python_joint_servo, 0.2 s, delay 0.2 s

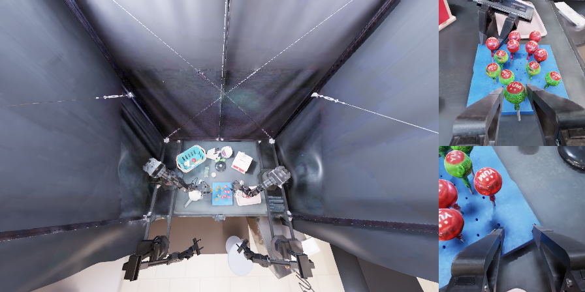R joints 34 11 50 85 -47 -38, -68 -98 30, 37 72 -59, 90 -44 4, 31. L joints -30 -3 57 -48 -38 22, -113 82 112, -2 -91 -41, -100 -1 9, 26. Camera -252 44 1246, 44 -3 -90, 0 -100 3
right.servo_j([0.594, 0.193, 0.872, 1.491, -0.812, -0.669])
right.gripper.move(0.031)
left.servo_j([-0.530, -0.049, 1.003, -0.832, -0.663, 0.393])
left.gripper.move(0.026)

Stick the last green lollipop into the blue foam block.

right.servo_j([0.590, 0.196, 0.868, 1.490, -0.797, -0.667])
left.servo_j([-0.652, 0.132, 0.904, -0.942, -0.952, 0.484])
left.gripper.move(0.008)
